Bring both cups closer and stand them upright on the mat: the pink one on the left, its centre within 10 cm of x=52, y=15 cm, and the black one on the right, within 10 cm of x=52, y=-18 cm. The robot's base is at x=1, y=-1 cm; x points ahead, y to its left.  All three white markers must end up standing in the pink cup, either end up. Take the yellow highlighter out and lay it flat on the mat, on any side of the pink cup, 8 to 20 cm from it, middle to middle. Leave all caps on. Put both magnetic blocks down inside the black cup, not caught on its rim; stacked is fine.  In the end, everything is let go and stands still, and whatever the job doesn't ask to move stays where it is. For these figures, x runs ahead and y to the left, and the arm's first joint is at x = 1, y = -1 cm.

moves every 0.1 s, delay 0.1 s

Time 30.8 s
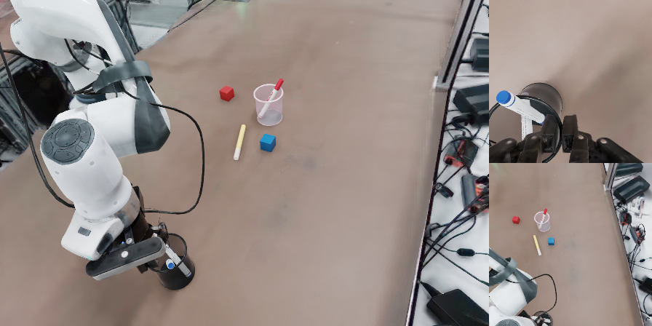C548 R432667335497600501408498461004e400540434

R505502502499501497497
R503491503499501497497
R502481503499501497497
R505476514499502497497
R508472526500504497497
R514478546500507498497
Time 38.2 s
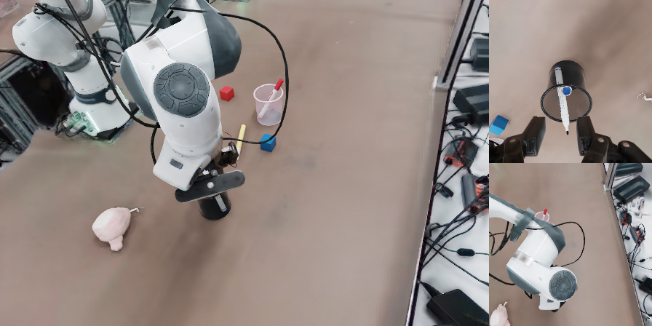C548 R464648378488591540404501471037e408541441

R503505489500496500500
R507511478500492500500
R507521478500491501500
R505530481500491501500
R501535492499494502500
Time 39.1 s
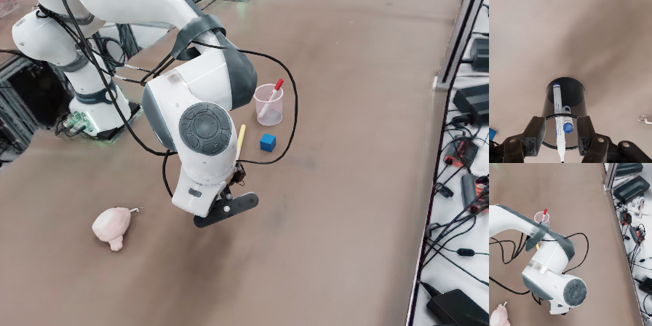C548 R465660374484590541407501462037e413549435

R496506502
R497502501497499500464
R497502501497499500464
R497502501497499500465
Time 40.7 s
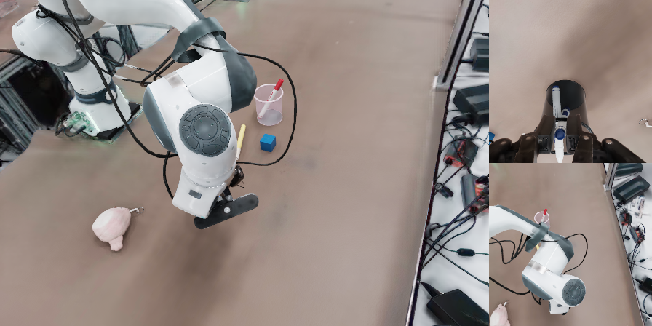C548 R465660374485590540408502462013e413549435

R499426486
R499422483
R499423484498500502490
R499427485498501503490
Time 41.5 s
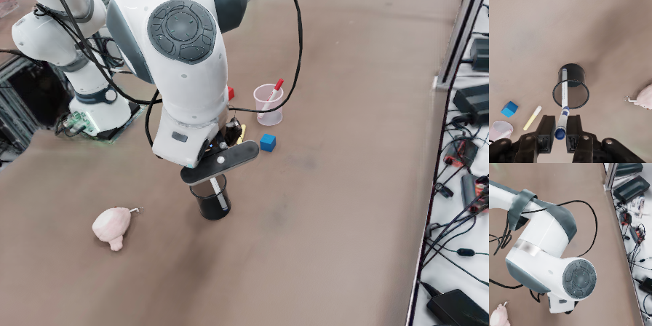C548 R470626371488593536408503460013e408542439

R514493592483502496490
R508497597483502495490
R504498596483502494490
R503499593483502494490
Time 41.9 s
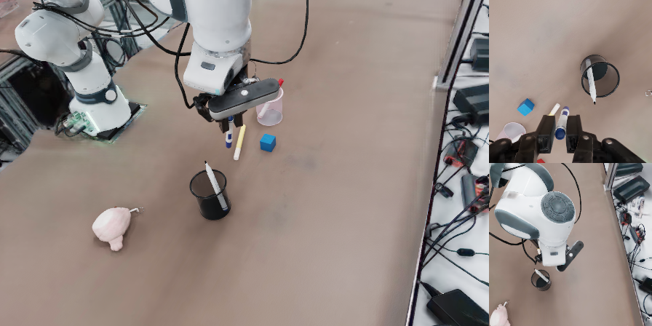C548 R481624394492597521409501460013e399528456

R504499589483502493490
R506499586483502493490
R508499583483502492490
R510498580483503492490
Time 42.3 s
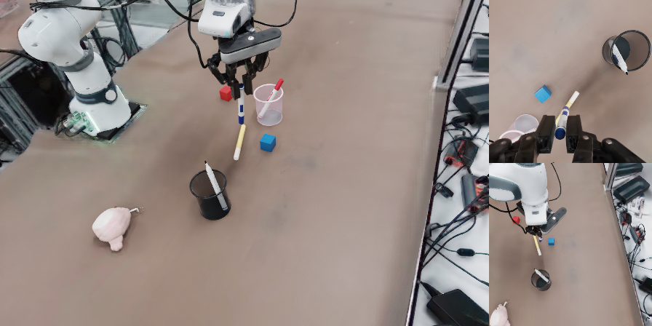C548 R486625422497600505409500459013e386521469

R511497579483503492490
R513496578483503491490
R514496575483502491490
R515496572484502491490
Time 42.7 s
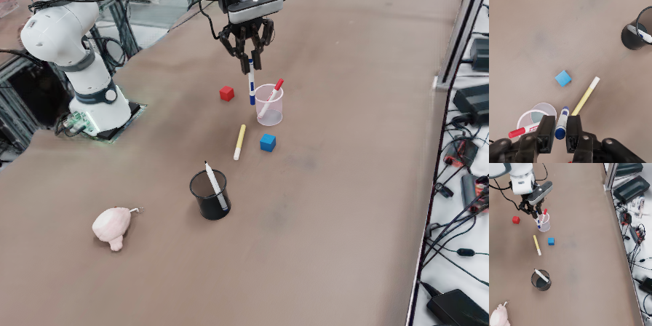C548 R492627448503599489409499459013e379519477

R512495558487502492490
R511494545489502493490
R507493523493503495490
R504493507495503496490
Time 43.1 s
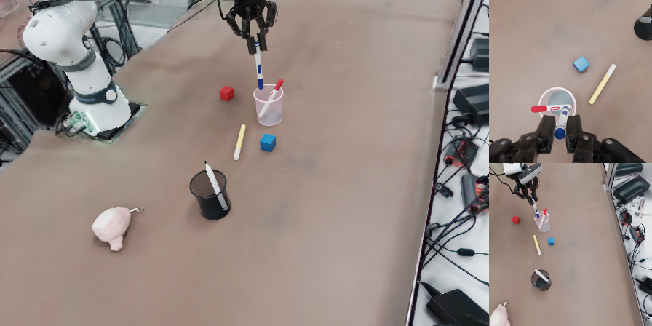C548 R496627468509597477409498459013e378518481

R503494497497503497490
R502494493497503497490
R502494494498503497490
R502494494498503497490
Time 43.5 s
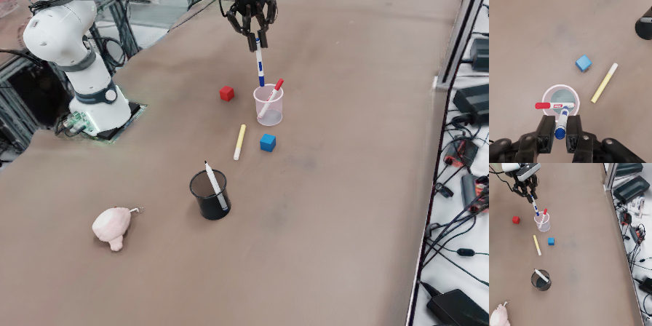C548 R497627470510596475409499459013e378518481

R502494494498503497490
R502494494498503497490
R502494494498503497490
R502494494498503497490
R502494494498503497490
R501495496498502498490
R500496498
R499496500
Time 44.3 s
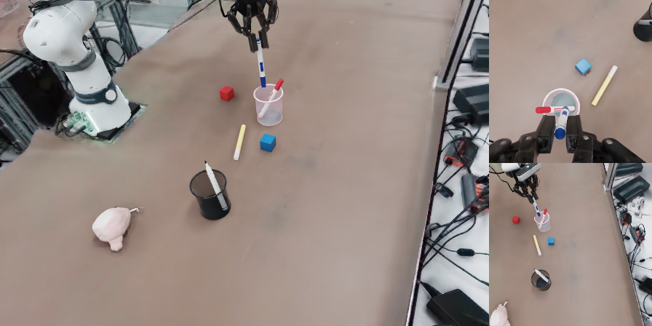C548 R498627468510596474408499461013e378518481

R499496501
R499496501
R499496501
R499496501
R499497501
R499498501
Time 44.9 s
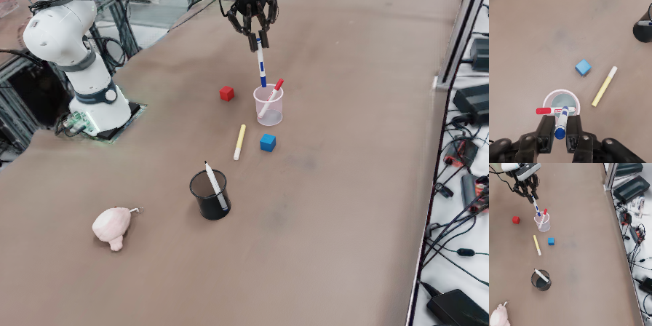C548 R498626468511596473408500461013e377518481

hold
hold
hold
hold
hold
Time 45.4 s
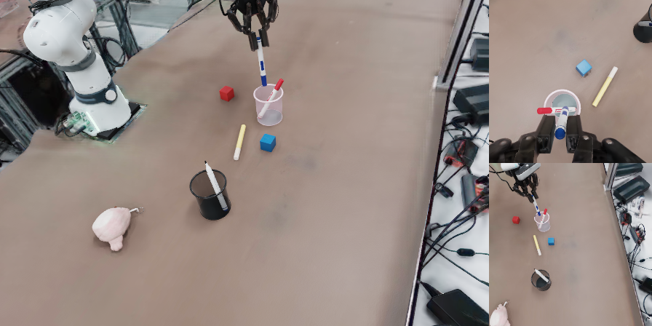C548 R498626468511596473408500461013e377518481

R499506497498500499490
R499511494496500498490
R501520494497500499490
R503527495
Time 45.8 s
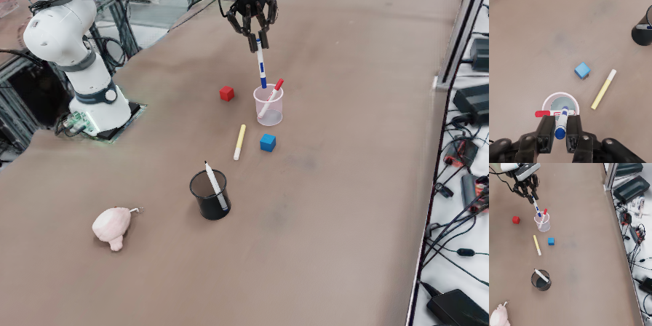C548 R497627467512595470408499462013e377518481

R506531495
R509535494
R511541494
R512545494
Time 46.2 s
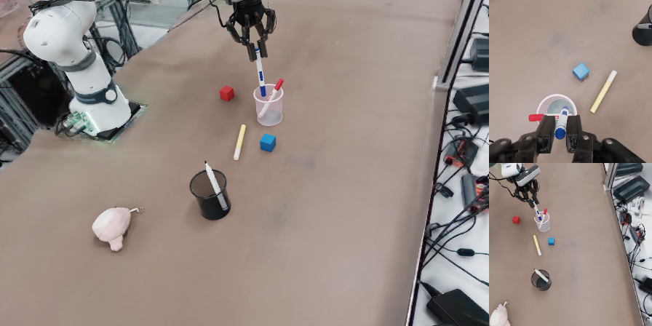C548 R496633466512594469408499461013e379519481

R511548495
R511549494
R510544495
R509539496
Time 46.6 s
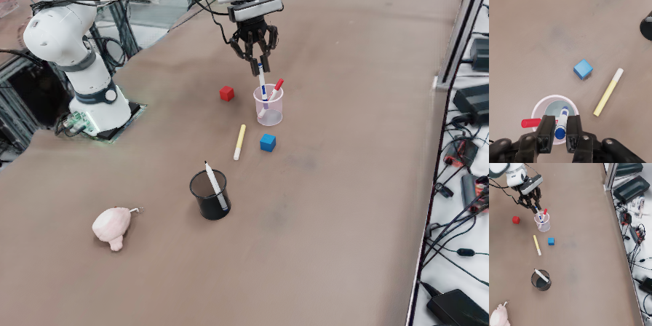C548 R497645464512594469408499461013e386520479

R508532498
R506527499
R506519499
R506514498
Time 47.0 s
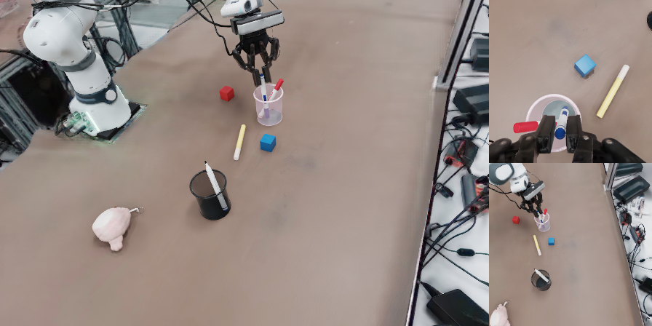C548 R498652464512594469408499461013e391521478

R506510498
R506509498
R506508498
R506509498
R506509498
R506509498
R506509498
R506509498
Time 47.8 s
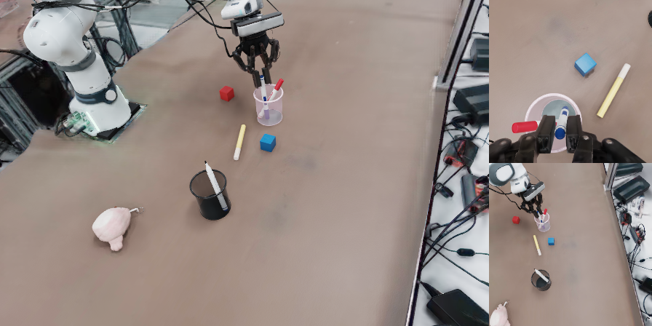C548 R498653464512594469408499461013e392522478

R505508498
R504506499
R504503500
R504500501
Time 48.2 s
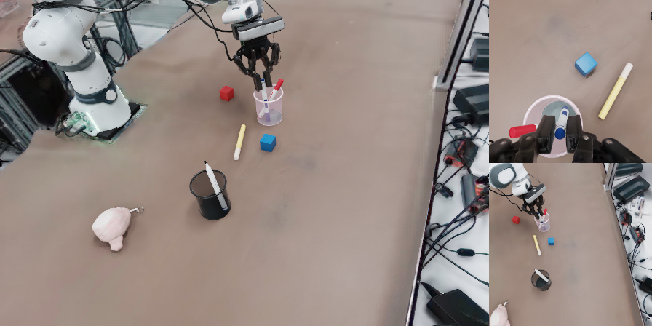C548 R498655463512595470408500462013e393522477

R504498502
R504498502
R504498502
R504498501
R504498501
R504498501
R503499500
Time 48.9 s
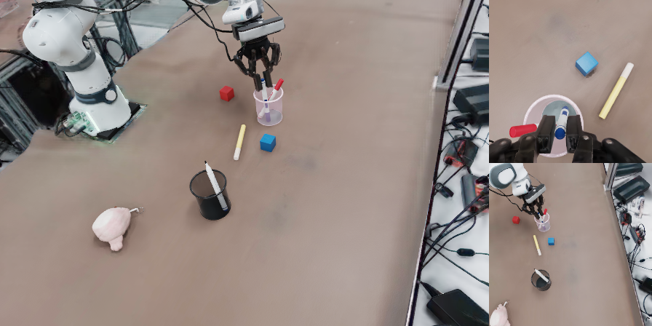C548 R498655464512595470408500461013e393522477

R503499500
R503499500
R502500500
R502500500
R502500500500500500518
R502500500500500500518
R502500500500500500518
R502500500500500500511
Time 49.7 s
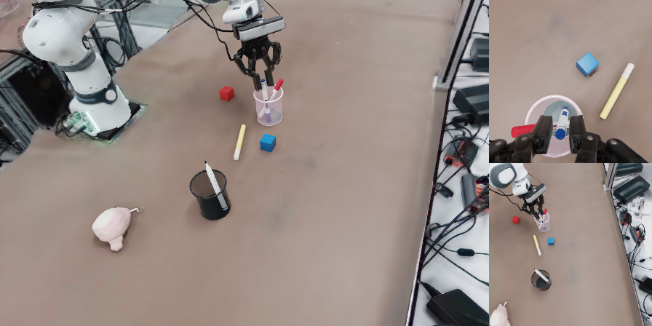C548 R499655464512595470408500461025e393522477

hold
hold
hold
hold
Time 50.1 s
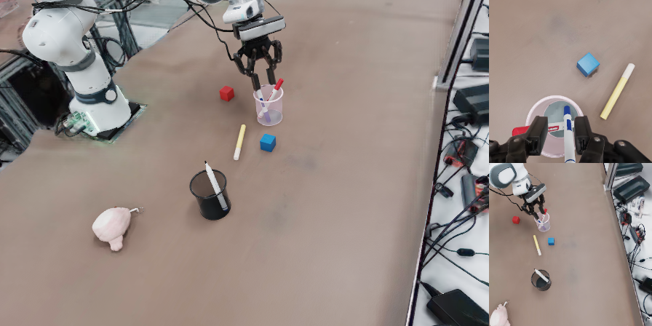C548 R499655464513595470408500461031e393522477

hold
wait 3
R497487503
R495475506
R482474484502498502506
